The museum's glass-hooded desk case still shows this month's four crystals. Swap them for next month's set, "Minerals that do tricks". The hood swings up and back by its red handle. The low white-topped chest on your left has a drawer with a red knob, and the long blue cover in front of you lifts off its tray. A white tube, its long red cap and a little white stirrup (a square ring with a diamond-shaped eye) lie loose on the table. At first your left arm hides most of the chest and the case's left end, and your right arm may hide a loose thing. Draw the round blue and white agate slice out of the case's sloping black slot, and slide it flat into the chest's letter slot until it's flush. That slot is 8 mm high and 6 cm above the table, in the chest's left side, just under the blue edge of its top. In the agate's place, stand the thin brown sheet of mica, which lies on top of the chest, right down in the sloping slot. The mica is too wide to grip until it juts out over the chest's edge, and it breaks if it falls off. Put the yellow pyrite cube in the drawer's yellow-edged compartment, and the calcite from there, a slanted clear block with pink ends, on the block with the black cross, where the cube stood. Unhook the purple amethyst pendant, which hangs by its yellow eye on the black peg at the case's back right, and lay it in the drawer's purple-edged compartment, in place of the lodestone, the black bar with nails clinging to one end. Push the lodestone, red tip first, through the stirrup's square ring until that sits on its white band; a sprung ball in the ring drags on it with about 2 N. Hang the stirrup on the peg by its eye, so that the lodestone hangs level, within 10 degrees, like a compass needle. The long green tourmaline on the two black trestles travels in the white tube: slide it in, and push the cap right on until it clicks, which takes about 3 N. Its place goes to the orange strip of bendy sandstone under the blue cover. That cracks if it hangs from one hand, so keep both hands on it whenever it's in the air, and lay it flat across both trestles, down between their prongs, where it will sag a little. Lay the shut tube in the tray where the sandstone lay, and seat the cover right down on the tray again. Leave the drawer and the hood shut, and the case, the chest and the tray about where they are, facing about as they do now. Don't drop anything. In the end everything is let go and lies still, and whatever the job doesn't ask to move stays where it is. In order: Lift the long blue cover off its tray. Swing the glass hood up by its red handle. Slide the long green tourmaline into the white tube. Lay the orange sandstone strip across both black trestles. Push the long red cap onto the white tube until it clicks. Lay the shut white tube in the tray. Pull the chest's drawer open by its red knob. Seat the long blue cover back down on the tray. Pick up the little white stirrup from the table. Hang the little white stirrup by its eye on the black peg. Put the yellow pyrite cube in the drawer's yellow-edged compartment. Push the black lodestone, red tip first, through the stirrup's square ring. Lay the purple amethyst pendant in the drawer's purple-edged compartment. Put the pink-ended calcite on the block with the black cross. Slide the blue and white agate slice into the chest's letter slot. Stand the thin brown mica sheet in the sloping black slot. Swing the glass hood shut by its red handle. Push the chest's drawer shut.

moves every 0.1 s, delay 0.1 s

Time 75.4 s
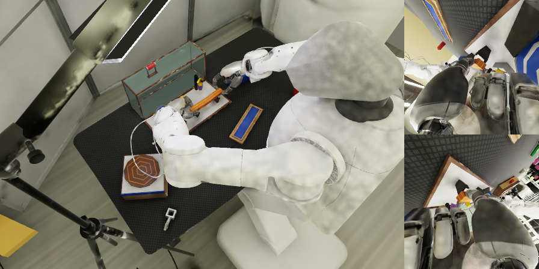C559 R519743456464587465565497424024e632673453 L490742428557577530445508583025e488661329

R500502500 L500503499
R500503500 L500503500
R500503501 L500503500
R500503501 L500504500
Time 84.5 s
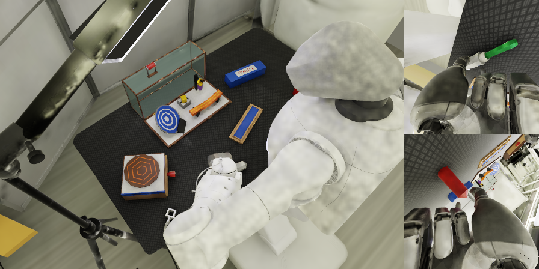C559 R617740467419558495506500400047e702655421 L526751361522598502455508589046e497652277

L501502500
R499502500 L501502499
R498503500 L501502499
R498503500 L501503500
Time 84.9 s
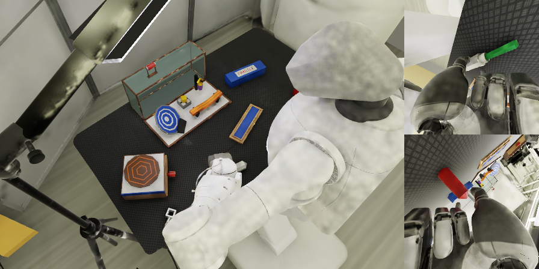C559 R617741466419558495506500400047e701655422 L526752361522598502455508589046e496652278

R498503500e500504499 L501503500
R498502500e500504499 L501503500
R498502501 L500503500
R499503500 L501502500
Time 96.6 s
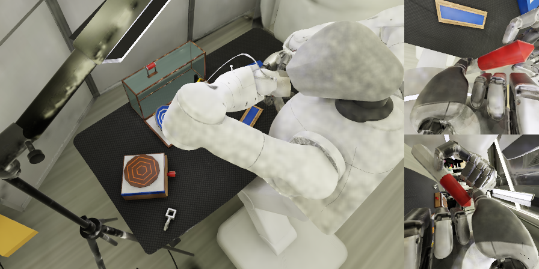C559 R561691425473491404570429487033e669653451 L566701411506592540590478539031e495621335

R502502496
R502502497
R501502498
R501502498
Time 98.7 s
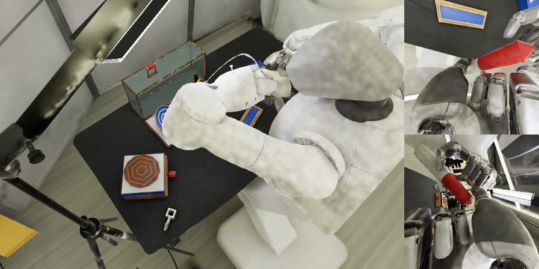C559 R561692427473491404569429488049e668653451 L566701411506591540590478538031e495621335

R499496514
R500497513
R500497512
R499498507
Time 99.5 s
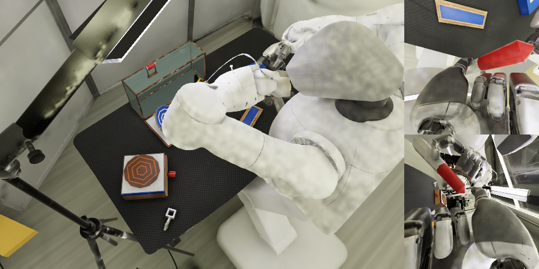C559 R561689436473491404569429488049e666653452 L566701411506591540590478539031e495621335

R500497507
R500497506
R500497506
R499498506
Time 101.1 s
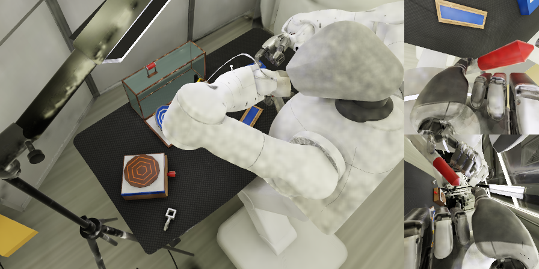C559 R561687444473491404569429488050e664652452 L566701411506591540590478539031e495621335

R500499502
hold
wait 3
R499504503502501500500e500500500
R496517511506505498500e499501501
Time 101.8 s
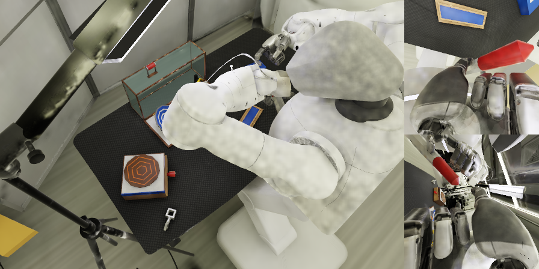C559 R561687445473491404569429487050e664652452 L566701411506591540590478539031e495621335

R493534522511509495500e497503501
R493547532517512494500e496505501
R495556541522514493500e496506501
R500562548526514493500e495507502
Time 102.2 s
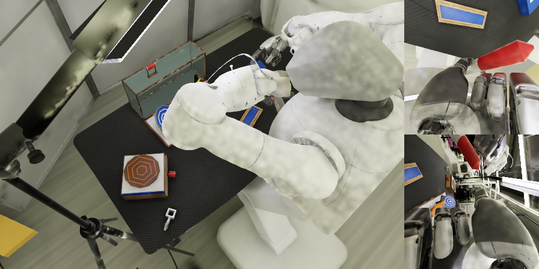C559 R559703456459514410560430462050e663653453 L566701411506591540590478539031e495621335

R506562554530512494500e494507502
R511558556533510494500e494508501
R514552555534507495500e495509501
R516543551532503497500e494509501
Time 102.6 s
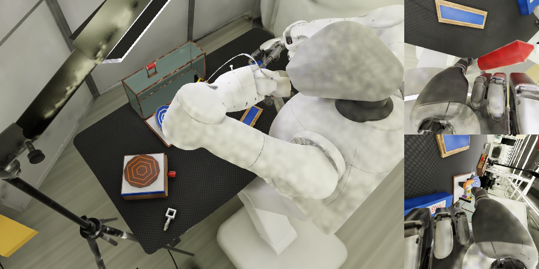C559 R562729480449556435545453424050e660656454 L566701411506591540590478539031e495621335

R517534544530500497500e494508501
R515526536527497498500e496507501
R512518527522496499500e496506500
R509513518517496499500e498504500
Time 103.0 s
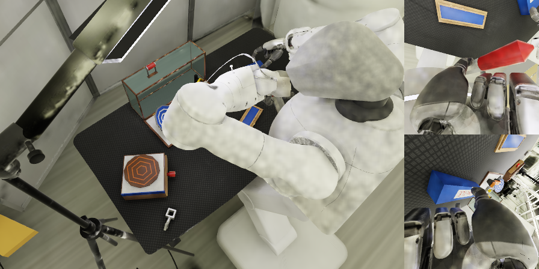C559 R569744500452582468545491411050e658660454 L566701411506591540590478539031e495621335

R505506509510497499500e499503500
R502502503503499500500e500501500
hold
hold
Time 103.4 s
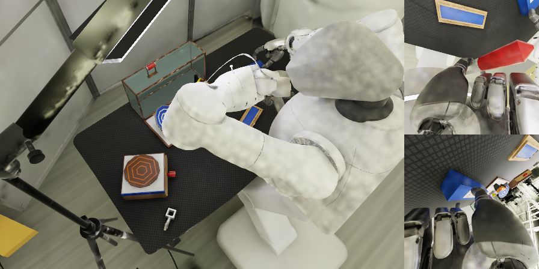C559 R571746502453584473547498412050e658661454 L566701411506591540590478539031e495621335

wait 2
L501500500e500500500
L503501500499498498490e500500502
L506501501497496495490e501500504
L509501502495495492490e502501507
L510502504494493491490e503501509
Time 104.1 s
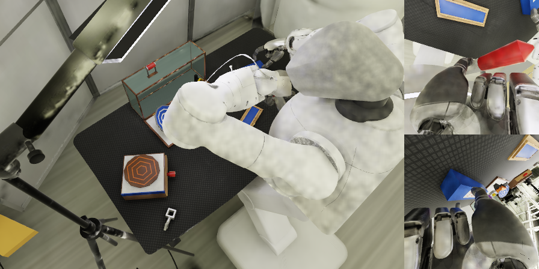C559 R571745502453584473547498412050e658661454 L568701411509592537587474543031e495621336

L511503505493491490490e503501510
L512503507492489488490e504502512
L512503509492487487490e505502513
L511505511491485487490e505502514
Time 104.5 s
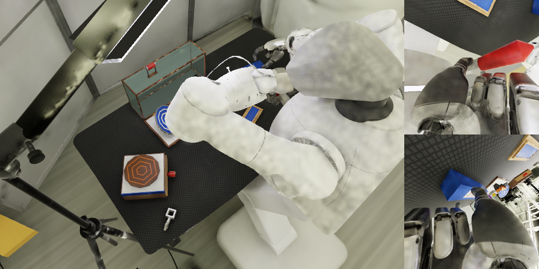C559 R571745502453584473547498412050e658661454 L573702414519594529574466559031e497622341

L509507514489483487490e506503516
L507508516489482487490e507503517
L504511517489480487490e508503517
L500514518488478488490e508504517
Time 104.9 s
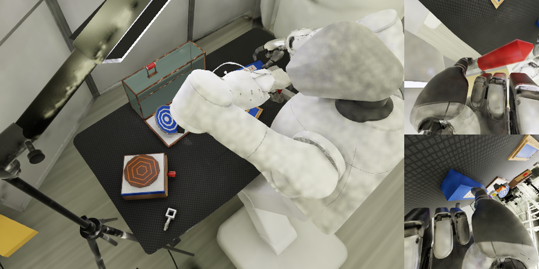C559 R571745502453584473547498412050e658661454 L576705420532592522547465581031e499623348

L497517519487477489490e509505517
L494520519487476490490e509505517
L490523517486475492490e510505517
L487526514486475494490e510505517
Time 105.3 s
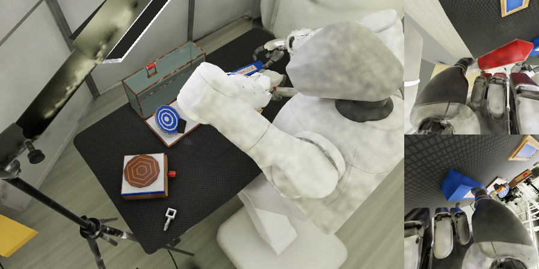C559 R571745502453584473547498412050e658661454 L573714429540590516504481598031e504625356

L485529512486474495490e511506517
L483530509486474496490e511506516
L481531505487475497490e511506515
L481531501487476498490e511506514
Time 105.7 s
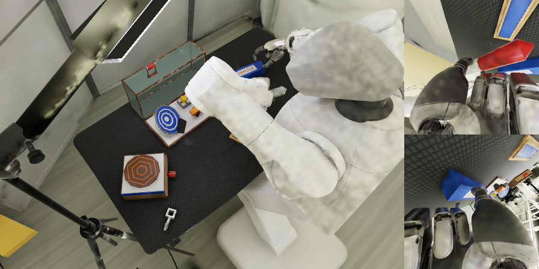C559 R571745502453584473547498412050e658661454 L567725432540591514468500595031e508627362

L481530497487477499490e511506513
L481528494488478500490e511506512
L482526492488479501490e510506511
L484524490489481502490e510506510
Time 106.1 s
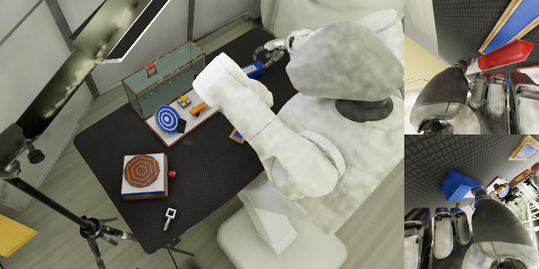C559 R571745502453584473547498412050e658661454 L558738431537592510438517576031e512630367

L486521489490484502490e509505509
L488518489491486501490e508504508
L490515490493488501490e507504506
L493512491495490501490e505504505
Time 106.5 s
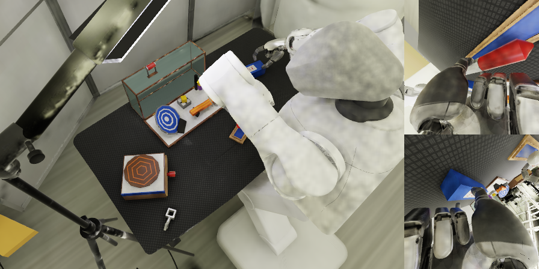C559 R571745502453584473547498412050e658661454 L552746426533594505421525556031e516631371

L496508493496493501490e504503504
L498504496497496501490e503501502
L499502499e501500501
hold
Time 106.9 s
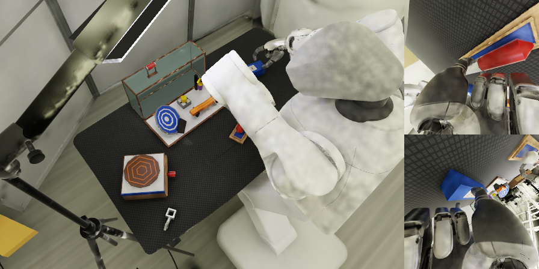C559 R571745502453584473547498412050e658661454 L550749424531595503416526547031e517632372

hold
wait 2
L501502499
L501503499
L500503500
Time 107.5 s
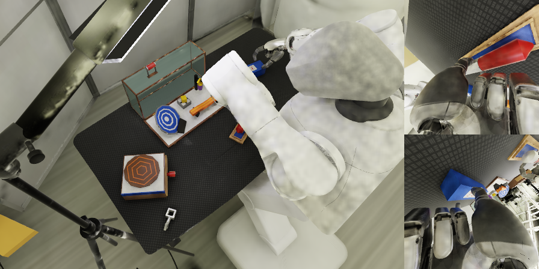C559 R571745502453584473547498412050e658661454 L551750424531595503416526547031e518633372

L500503501e509497505
L500504501e511496506
L500503501
L500503500
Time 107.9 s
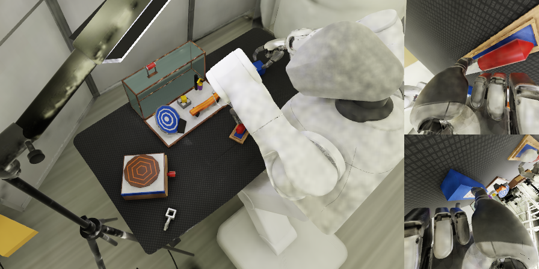C559 R571745502453584473547498412050e658661454 L551751424531595503416526547031e520633374

L500504500
L500504500
L500502500
hold
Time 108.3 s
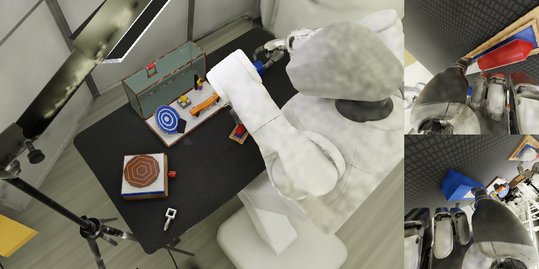C559 R571745502453584473547498412050e658661454 L551753424531595503416527547031e520634374

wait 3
L500500500500500500519
L500500500500500500519
L500500500500500500518
hold
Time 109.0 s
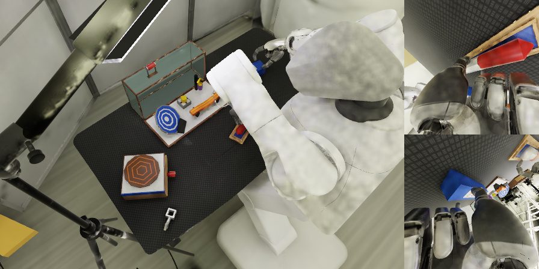C559 R571745502453584473547498412050e658661454 L551753424531595503416526547046e520633374

hold
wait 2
L499485501
L497470502
L496480502
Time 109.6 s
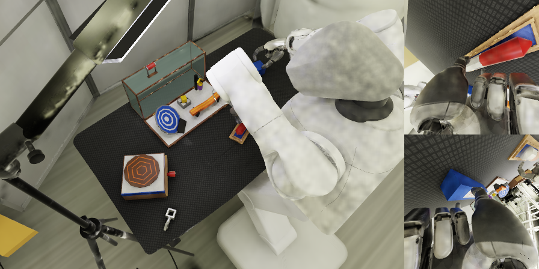C559 R571745502453584473547498412050e658661454 L550746424531595502416526547046e520631373

L498496501
hold
hold
L498500500500501500500e498499499
L491499502502503501500e496498497
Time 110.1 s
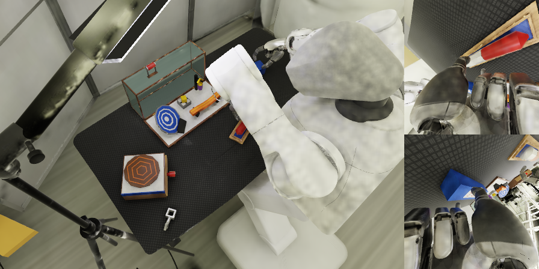C559 R571745502453584473547498412050e658661454 L550745425531595503416526547047e519627371

L482497504503506503500e493497494
L473495504503508504500e490495491
L465495503504511505500e488494488
L460495500504513506500e486493485
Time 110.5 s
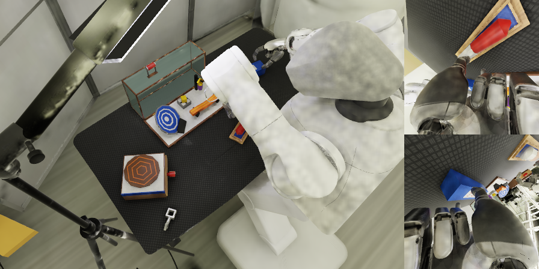C559 R571745502453584473547498412050e658661454 L538744426526597504422519560047e515626368

L455495495502514507500e484493483
L451495488501515508500e483492480
L449496481499516508500e483492478
L449499473496517508500e483493476
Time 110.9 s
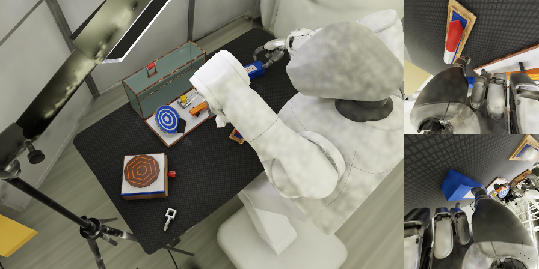C559 R571745502453584473547498412050e658661454 L518742421515599500437510577047e508623359

L448501464494517508500e483493475
L449502456492516508500e484493473
L451503449490515507500e485494473
L455504444488514506500e486495473
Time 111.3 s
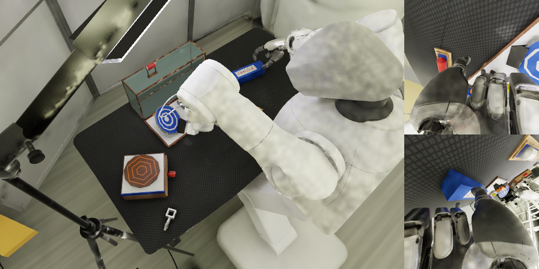C559 R571745502453584473547498412050e658661454 L498743405503599488455512589047e502620350

L458505440487513506500e488497473
L463505439486511504500e489498474
L468504441486509503500e491498476
L473503445487508503500e493499479
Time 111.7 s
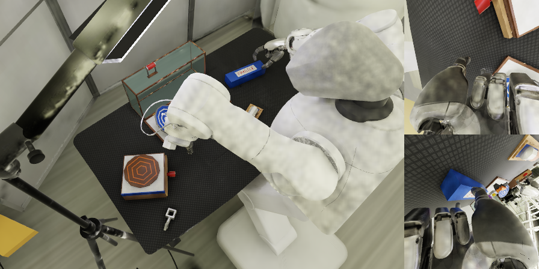C559 R571745502453584473547498412050e658661454 L481745378491594468471528591047e497619339

L479502450489506502500e494499482
L484501459491504501500e496499485
L489500470493503500500e497500489
L494500483496502500500e498500493
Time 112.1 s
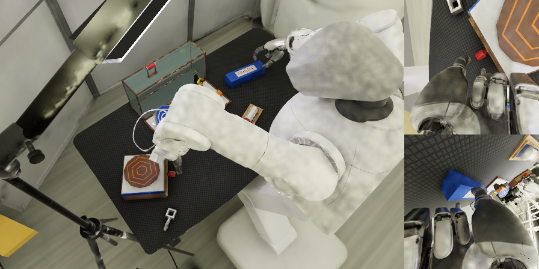C559 R571745502453584473547498412050e658661454 L472745357485587453479543588047e495619332

L498500494e499500497
hold
hold
hold
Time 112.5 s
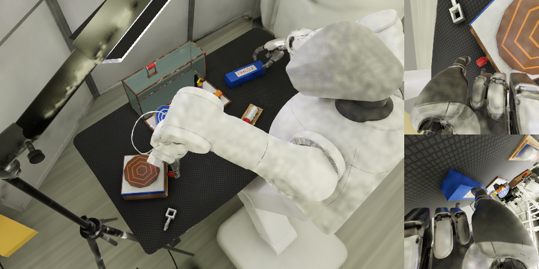C559 R571745502453584473547498412050e658661454 L471745356485587452479544587047e495619330

hold
R500502500500500500525 L499501500500500500491
R500503500500500500525 L499502500500500500491
R500503499500500500512 L500503499
R500503499 L499502499
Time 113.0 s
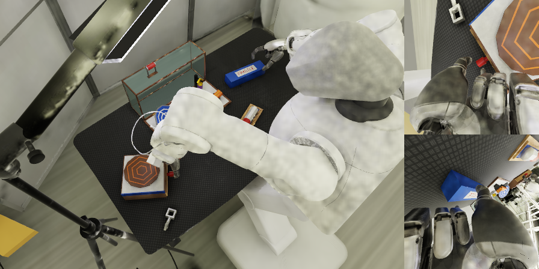C559 R571746502453584473547498412074e657661454 L471746356485587452480544587039e494619331

R500503500 L499502500
R500503500 L499503500
R500504500 L499503500
R500504500 L499502500
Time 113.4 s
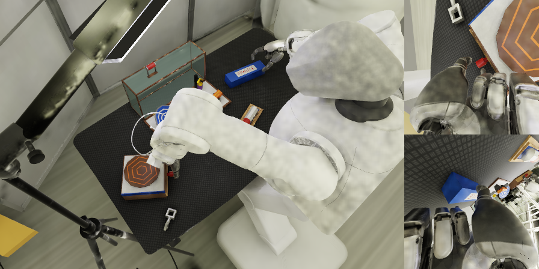C559 R571748502453584473547498412074e657662454 L471747355485587452480544587039e494620331

R500503500 L499502500
R500503500 L498503500
R500503500 L498503500
R499503500 L499502500
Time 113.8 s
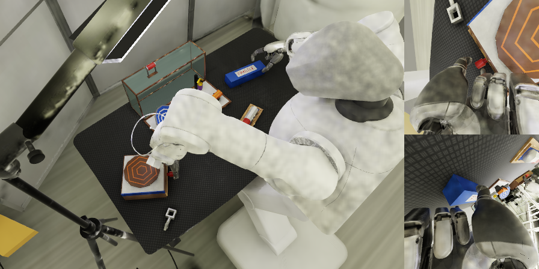C559 R571749502453584473547498412074e656663454 L470748355485587452480544587039e494621331

R499503500 L499502500
R500503500 L499503500
R500503500 L499503500
R500503500 L499503501
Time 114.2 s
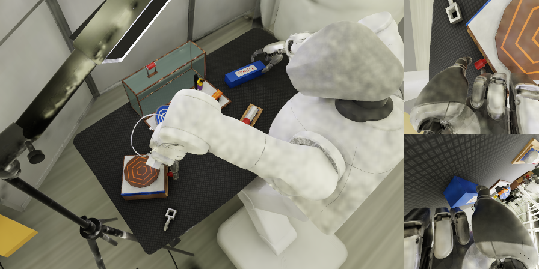C559 R571751502453584473547498412074e655663454 L470749355485587452480544587039e493621331

R500504500 L499503501
R500504500 L499502500
R499503499 L498502500
R499503500 L498503500
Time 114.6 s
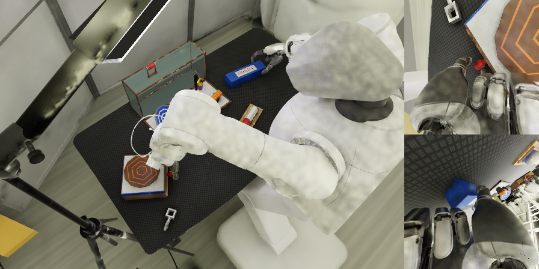C559 R571752502453584473547498412074e654664454 L469750355485587452480544587039e493622332

R500503500 L499503500
R500503500 L499503500
hold
hold
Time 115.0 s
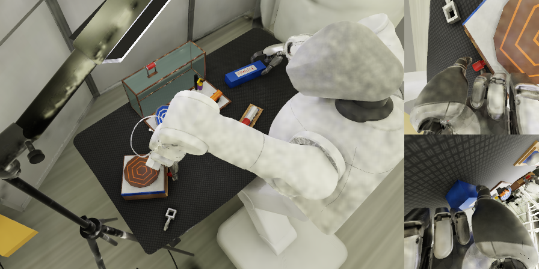C559 R571754502453584473547498412074e654665454 L469751355485587452480545587039e493623332

hold
hold
L500500500500500500462
L500500500500500500462
L500500501500500500483
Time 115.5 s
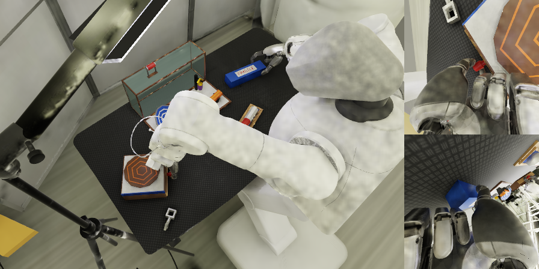C559 R571754502453584473547498412074e654665454 L469751355485587452480544587020e493623332

L500500500500500500483
L500500500500500500483
L506500501
L512500501
L514500502
L514500502
